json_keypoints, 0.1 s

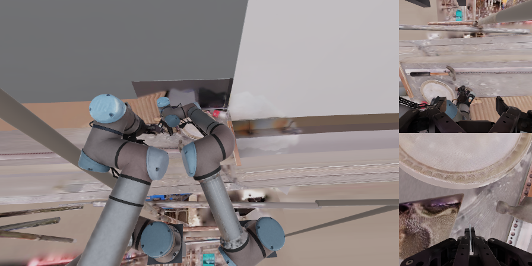R 666 241 45, 0 0 -100, -95 -31 0, 4. L 372 279 421, 45 -1 -89, 2 100 0, 88. Camera -76 61 967, 63 -3 -78, -5 -100 0
{"right": {"points": [666.2, 241.7, 164.5, 677.3, 244.8, 44.5, 654.8, 237.5, 44.6]}, "left": {"points": [317.3, 280.7, 528.1, 372.8, 333.1, 421.0, 370.8, 225.5, 421.4]}}

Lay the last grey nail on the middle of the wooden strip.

{"right": {"points": [643.3, 232.8, 216.3, 653.0, 235.5, 96.3, 634.0, 229.3, 96.3]}}
